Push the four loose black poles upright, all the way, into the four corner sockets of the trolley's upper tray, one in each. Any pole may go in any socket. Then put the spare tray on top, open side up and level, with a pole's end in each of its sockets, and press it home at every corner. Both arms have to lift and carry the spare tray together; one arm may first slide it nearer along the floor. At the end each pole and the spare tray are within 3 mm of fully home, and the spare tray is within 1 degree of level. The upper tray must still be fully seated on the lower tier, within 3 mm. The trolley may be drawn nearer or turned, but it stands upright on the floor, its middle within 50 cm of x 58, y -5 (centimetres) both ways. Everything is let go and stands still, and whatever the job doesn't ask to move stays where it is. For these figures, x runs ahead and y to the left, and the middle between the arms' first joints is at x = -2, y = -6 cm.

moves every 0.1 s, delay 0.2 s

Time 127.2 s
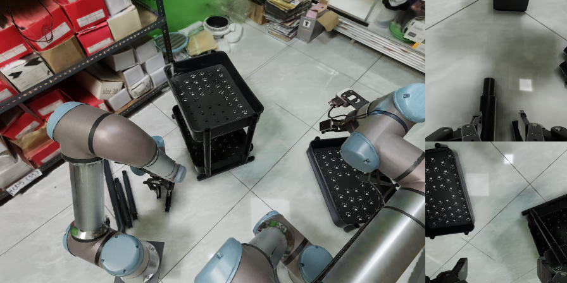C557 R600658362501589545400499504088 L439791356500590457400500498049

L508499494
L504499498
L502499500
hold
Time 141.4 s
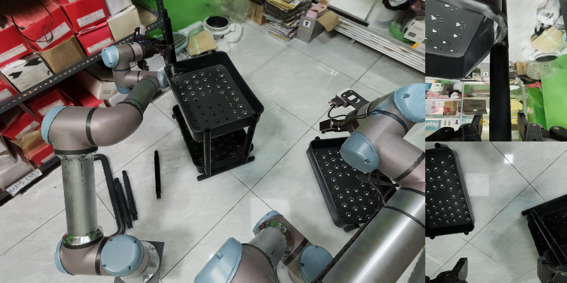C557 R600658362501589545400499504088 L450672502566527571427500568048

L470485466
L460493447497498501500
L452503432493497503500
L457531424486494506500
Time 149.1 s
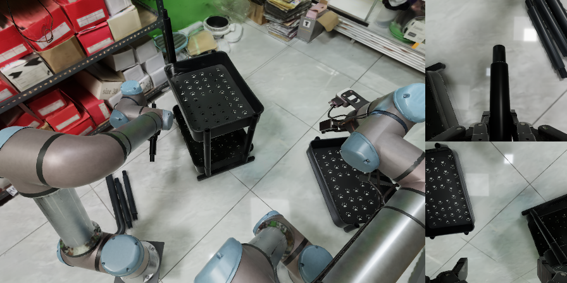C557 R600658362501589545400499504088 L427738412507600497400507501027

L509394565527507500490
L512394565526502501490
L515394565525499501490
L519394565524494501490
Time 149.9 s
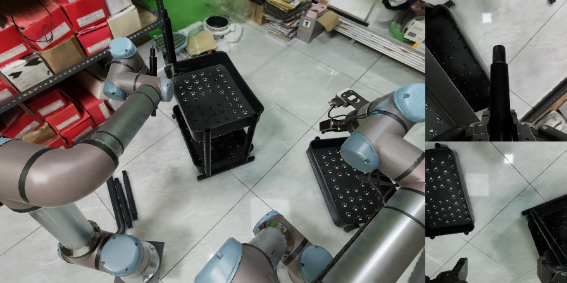C557 R600658362501589545400499504088 L433692441508593535401504510027

L545415574521484501490
L553428579522488501490
L561440584523491501490
L568456588523496501490
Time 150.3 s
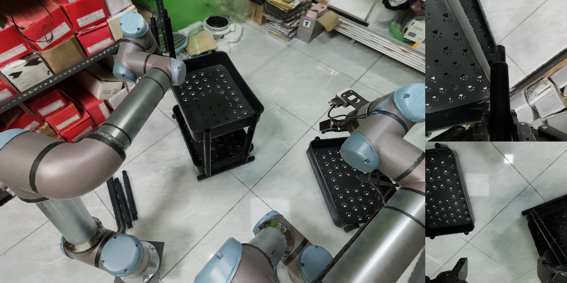C557 R600658362501589545400499504088 L443666460500584554400503495027

L573470590523500502490
L577483591522504502490
L579492592522506503490
L580497591522507504490
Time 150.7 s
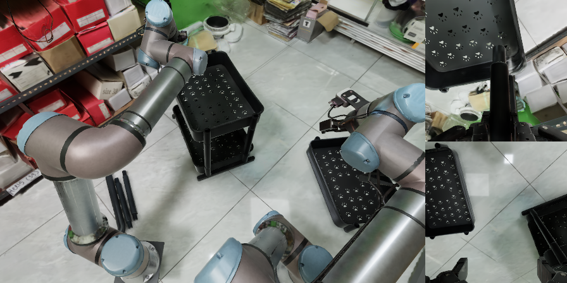C557 R600658362501589545400499504088 L460654480497572569400504491027

L581500591522508504490
L577502585520508504490
L573503580519508503490
L562510568516506503490
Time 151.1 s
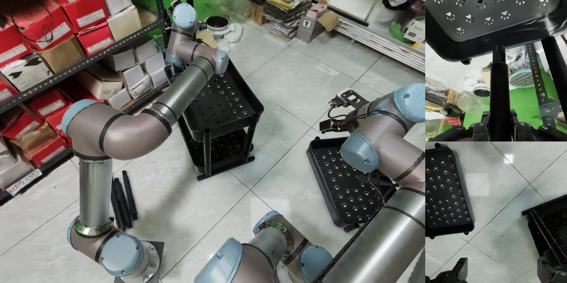C557 R600658362501589545400499504088 L480652501500558581400503498027

L553516558514505502490
L537526541510504502490
L524533527507502501490
L513532515504502501490
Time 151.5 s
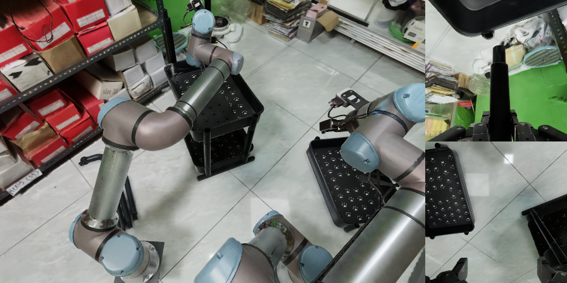C557 R600658362501589545400499504088 L496653518504546588400501504027

L507528508
L503520504
L502514502
L501509501
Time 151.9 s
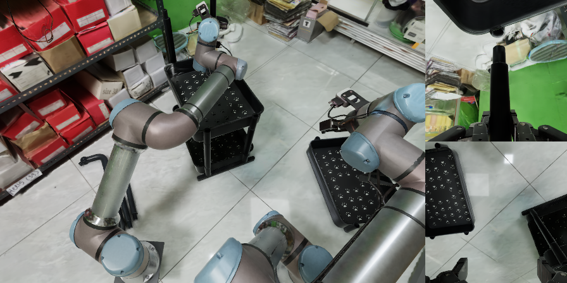C557 R600658362501589545400499504088 L500659522505542590400500506027

L501506501
L501504501
L501502501
hold
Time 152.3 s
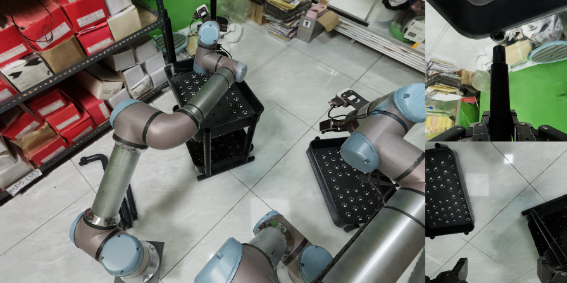C557 R600658362501589545400499504088 L501662523506542590400500506027

hold
L500498500
L500497499
hold
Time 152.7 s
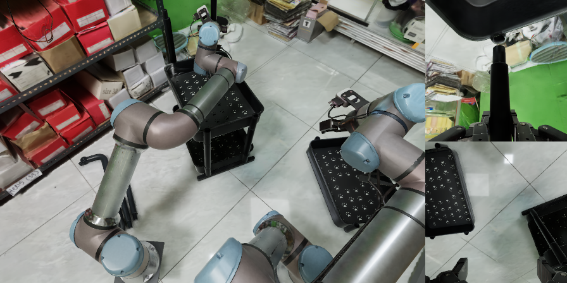C557 R600658362501589545400499504088 L501663523506542590400500506027

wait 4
L499498500
hold
hold
hold
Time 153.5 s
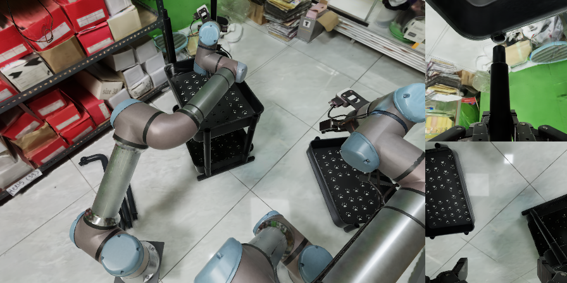C557 R600658362501589545400499504088 L501663523506542590400500506027

hold
L500503500
L500506500
L500509500
L500512499
L500513499
L500514500
L500513500
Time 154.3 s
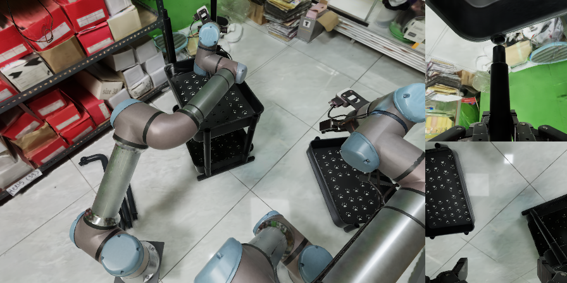C557 R600658362501589545400499504088 L501664523506542590400500506027

L500513500
L500513501
L500513503
L500513504
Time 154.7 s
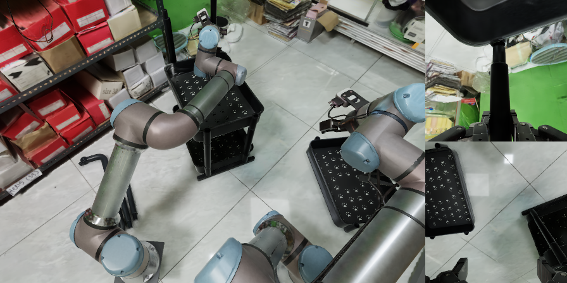C557 R600658362501589545400499504088 L501666523506542591400500506027

L500513505
L500513504
L500512503
L500514502
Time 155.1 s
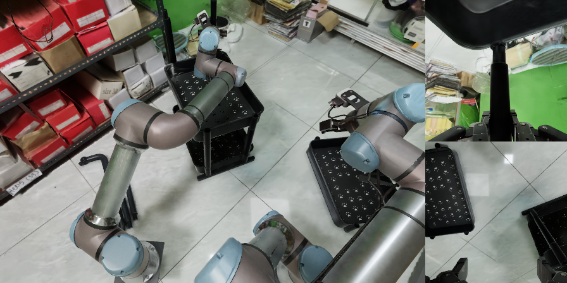C557 R600658362501589545400499504088 L501669523506542591400500506027

L500516501
L500520500
L500522500
L500518500
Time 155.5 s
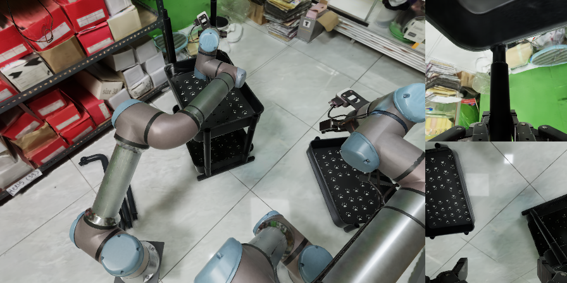C557 R600658362501589545400499504088 L501670523506542591400500506027

L500518501
L501519501
L501516501
L501516501
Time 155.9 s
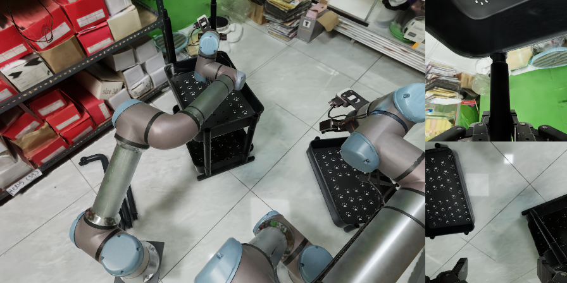C557 R600658362501589545400499504088 L501673523506542591400500506027

L500515500
L500515500
L500515500
L501513501
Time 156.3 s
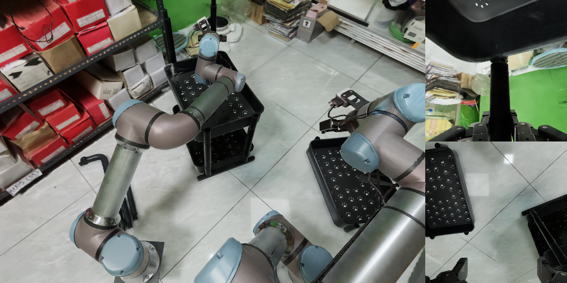C557 R600658362501589545400499504088 L501675523506541591400501506027

L501511501
L501510501
L501507501
L500506500
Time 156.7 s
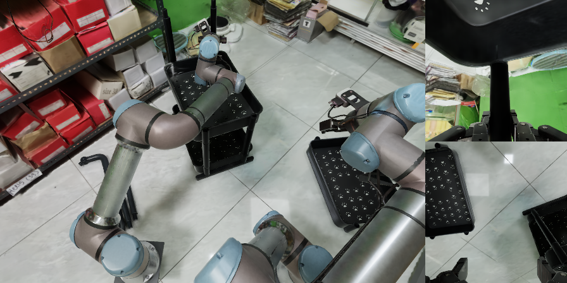C557 R600658362501589545400499504088 L501677523506542591400500506027

L500506500
L500506500
L500506500
L500506500
L500506500
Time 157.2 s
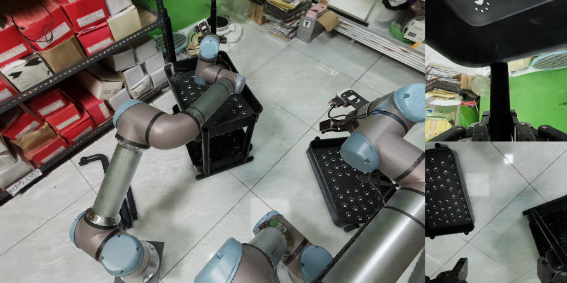C557 R600658362501589545400499504088 L501677523506542591400500506027

L500507500
L500509500
L500509500
L500509500
L500509500
L500509500
L500509500
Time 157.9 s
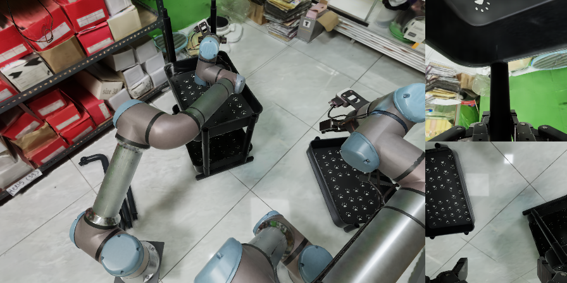C557 R600658362501589545400499504088 L501677523506541591400501506027

L500509500
L500509500
L500509500
L500508500498500500522
L500508500498500500522
L500508500498500500522
L500508500498500501522
